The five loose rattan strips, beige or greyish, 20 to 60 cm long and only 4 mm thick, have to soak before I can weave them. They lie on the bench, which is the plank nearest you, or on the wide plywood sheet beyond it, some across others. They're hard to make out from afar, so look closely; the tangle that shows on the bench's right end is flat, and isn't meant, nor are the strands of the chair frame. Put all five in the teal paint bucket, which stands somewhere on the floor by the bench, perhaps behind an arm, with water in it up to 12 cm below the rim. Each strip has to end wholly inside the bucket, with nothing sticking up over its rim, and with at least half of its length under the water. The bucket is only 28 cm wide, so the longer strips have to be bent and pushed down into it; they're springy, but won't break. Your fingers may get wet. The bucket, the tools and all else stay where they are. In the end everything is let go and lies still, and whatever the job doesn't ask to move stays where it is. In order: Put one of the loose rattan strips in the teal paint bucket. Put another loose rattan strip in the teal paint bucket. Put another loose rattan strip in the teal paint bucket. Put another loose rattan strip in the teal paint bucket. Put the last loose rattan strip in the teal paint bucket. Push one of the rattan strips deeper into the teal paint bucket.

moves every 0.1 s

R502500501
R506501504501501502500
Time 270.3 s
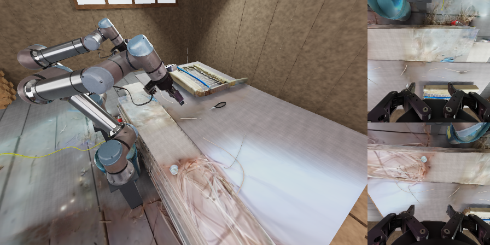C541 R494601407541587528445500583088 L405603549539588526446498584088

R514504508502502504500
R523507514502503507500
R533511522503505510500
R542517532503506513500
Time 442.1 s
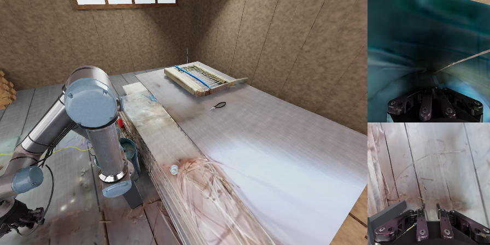C541 R345686297503600502405503468032 L347767436458586528537489592000

L505502497
L505502497
L505502497
L505502497
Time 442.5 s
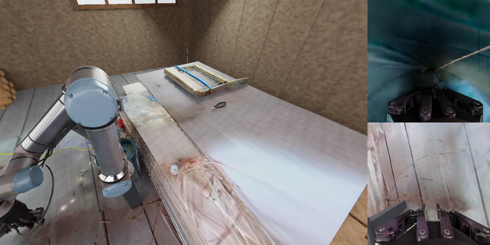C541 R345686297503600502405503468032 L348767435458586528537489592000

L505502497
L505502497
L504501497
L503501497
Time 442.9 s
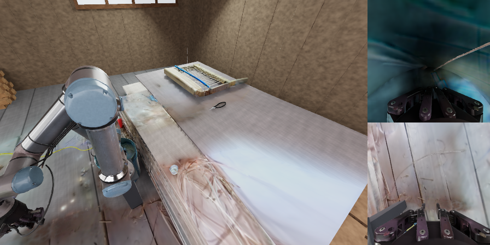C541 R345686297503600502405503468032 L349768435458586528537489592000

L503500498
L502500498
L502500498
L502500498
hold
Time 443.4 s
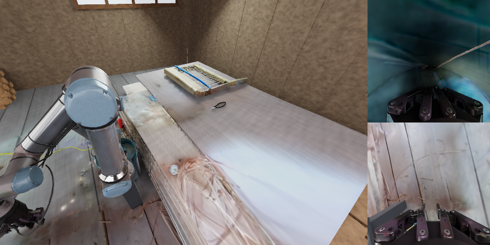C541 R345686297503600502405503468032 L349768435458586528537489592000

hold
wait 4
L496483501500499501500
L493467502500497501500
L490450503500496502500
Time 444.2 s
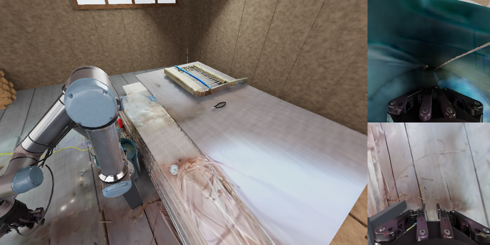C541 R345686297503600502405503468032 L349764434457586527536489592000

L487440504499495502500
L482437506499495502500
L477436508499495502500
L481452507500496501500
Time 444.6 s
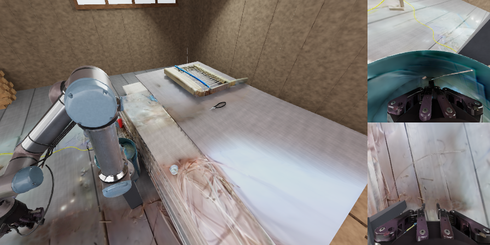C541 R345686297503600502405503468032 L345750435455586524533491594000

L486467506
L491482504
L495491502
L497496502
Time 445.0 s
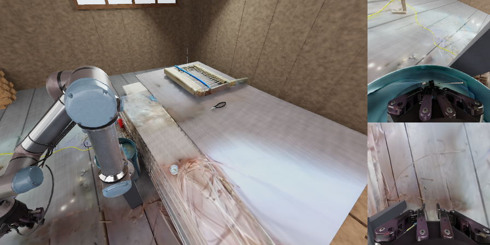C541 R345686297503600502405503468032 L343744436454586524531490595000

L498498501
hold
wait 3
L502503503500504500500
L503505506500507500500
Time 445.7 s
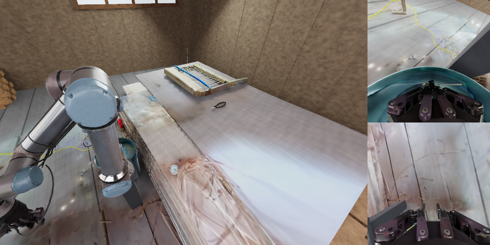C541 R345686297503600502405503468032 L342743437454586524532490594000

L505508510500510500500
L506510511500512500500
L506511513500513500500
L507511513500513500500
